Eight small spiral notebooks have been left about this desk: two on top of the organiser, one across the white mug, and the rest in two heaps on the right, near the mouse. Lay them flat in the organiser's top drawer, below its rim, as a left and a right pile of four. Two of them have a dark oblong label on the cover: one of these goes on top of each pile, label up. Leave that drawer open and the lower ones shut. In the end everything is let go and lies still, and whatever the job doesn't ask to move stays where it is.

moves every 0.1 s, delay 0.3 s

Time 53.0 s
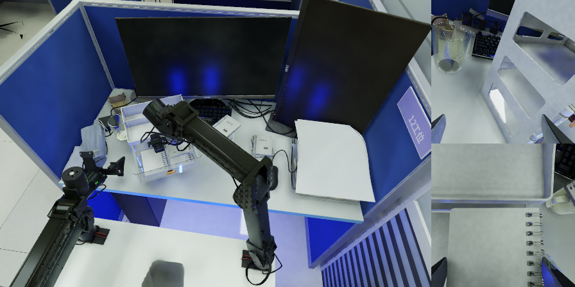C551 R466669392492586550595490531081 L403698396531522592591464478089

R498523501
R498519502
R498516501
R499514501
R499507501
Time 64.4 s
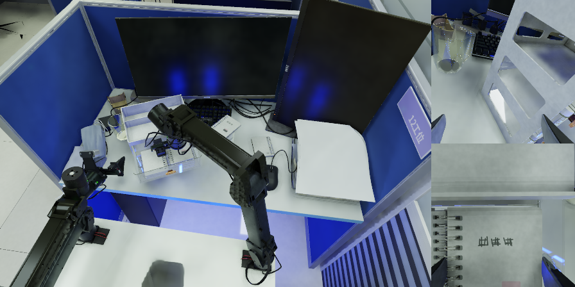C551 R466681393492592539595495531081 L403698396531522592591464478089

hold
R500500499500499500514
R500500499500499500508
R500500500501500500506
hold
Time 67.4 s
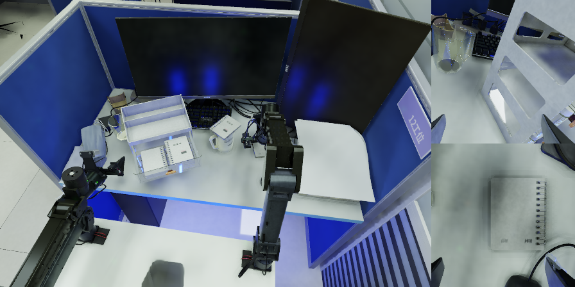C551 R546712421498592540599498510088 L403698396531522592591464478089

R501504507
R499499503
R498500502
R498501501
R498501501
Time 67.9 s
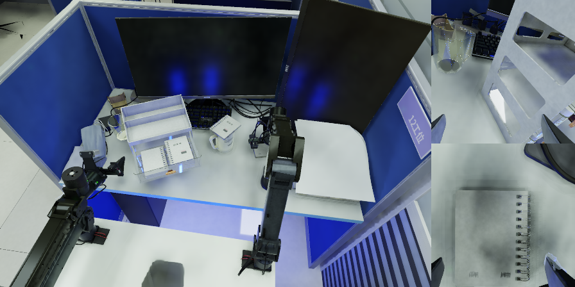C551 R553720428498592540599498511088 L403698396531522592591464478089

R499501501
hold
hold
hold
hold
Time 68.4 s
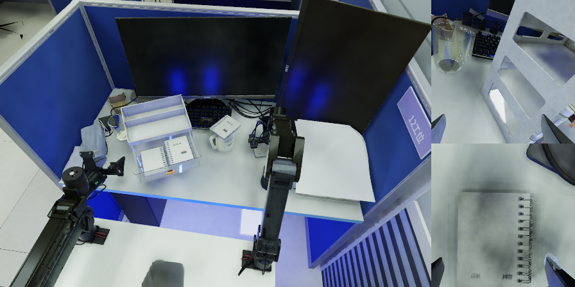C551 R552720428496591540599499511088 L403698396531522592591464478089

R498505506500501500500
R496509512
R496513511500502499500
R497513507
R500511504
R501509501
R501509499
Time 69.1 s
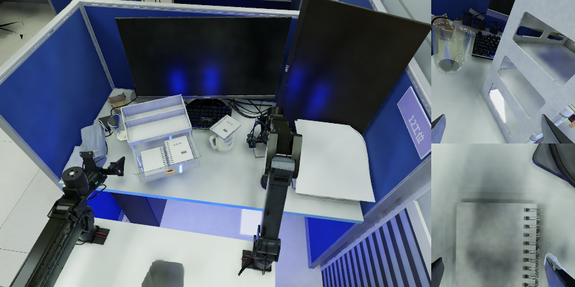C551 R551725432497591541599499511088 L403698396531522592591464478089

R500510499
R500507499
R500504499
R500502499500501500483
R500502498500501500483
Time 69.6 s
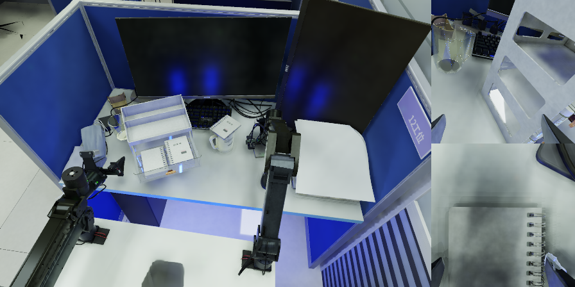C551 R551728432497591541599499510088 L403698396531522592591464478089

R500501498499501500490
R500501498499501500491
R500502498499501500491
R500491497
R500481496
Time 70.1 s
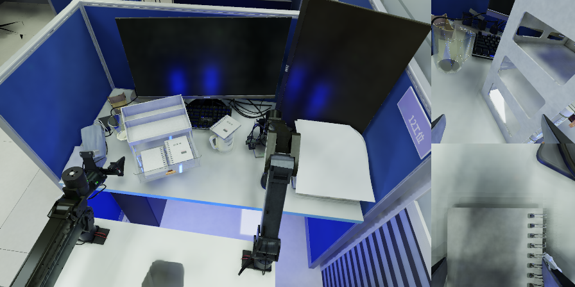C551 R551728433497591541599499510081 L403698396531522592591464478089

R494465484
R489452477503499500490
R481447466504498500490
R476449459503498501490
R471449458503497501490
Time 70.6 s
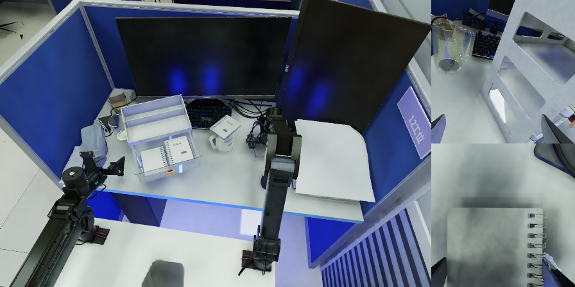C551 R549718427497591541600499510081 L403698396531522592591464478089

R468450460503497502490
R463452463503496502490
R460454464502496502490
R454457468502496502490
R451458473502496502490
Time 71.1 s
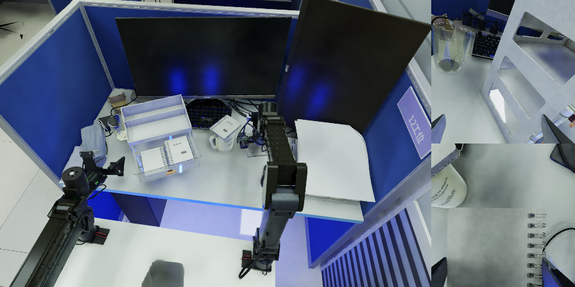C551 R534693409493588547599500515081 L403698396531522592591464478089

R445462478501496502490
R443467480500497502490
R440473483500497502490
R438479485499498501490
R436484488499498500490
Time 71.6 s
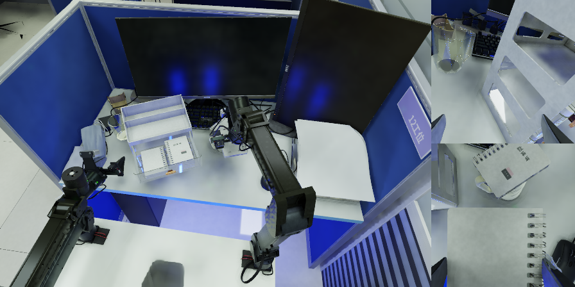C551 R507673396485586548597503525081 L403698396531522592591464478089

R436488489498499500490
R436492489498499500490
R435495488
R437499488499501499490
R439502488498501499490
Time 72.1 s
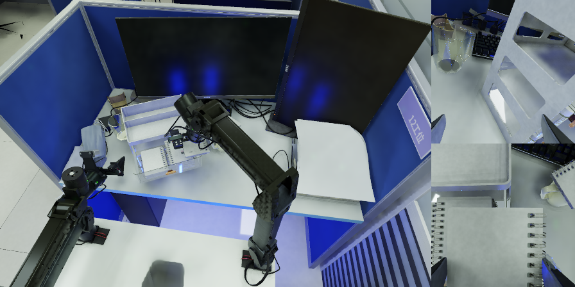C551 R476667390481587545595505532081 L403698396531522592591464478089

R454503489
R467504490
R485500496
R497498500
R504497503
